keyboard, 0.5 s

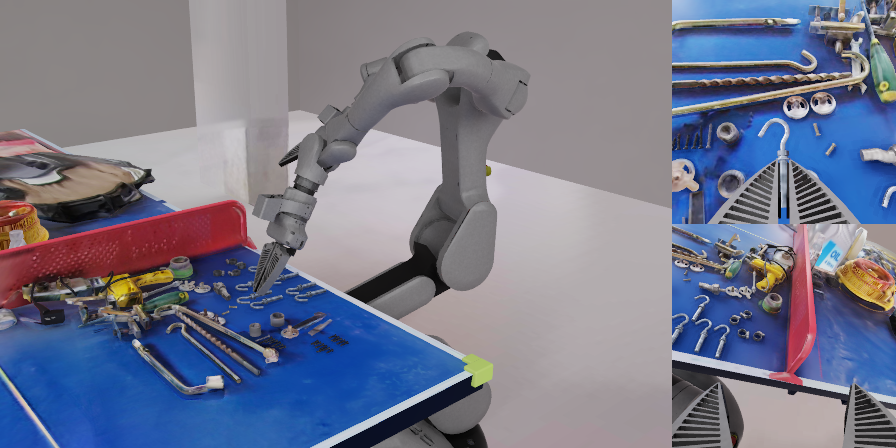R -110 599 2028, -69 66 -29, -62 -34 70, 119. L -171 729 1575, -40 87 -29, -58 0 82, 7. Camera 795, 0 34 94, 100 0 0

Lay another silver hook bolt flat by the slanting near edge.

L> a3 f3 w61 q3 x7
